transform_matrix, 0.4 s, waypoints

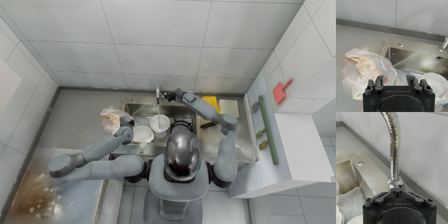R 703 123 303, 48 66 -58, 80 -59 -1, 0. L 411 371 385, 68 18 -71, 26 -97 0, 54. Camera -199 40 1590, 50 3 -86, 5 -100 0
right matrix: 0.349 0.805 0.481 0.703 0.458 -0.594 0.662 0.123 0.818 -0.011 -0.575 0.303; gripper: 0.000
left matrix: 0.687 0.261 0.678 0.411 0.187 -0.965 0.182 0.371 0.702 0.001 -0.712 0.385; gripper: 0.054

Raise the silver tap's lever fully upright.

right matrix: 0.344 0.800 0.492 0.730 0.459 -0.600 0.655 0.121 0.819 0.000 -0.574 0.307
left matrix: 0.686 0.260 0.679 0.411 0.187 -0.966 0.181 0.371 0.703 0.003 -0.711 0.384
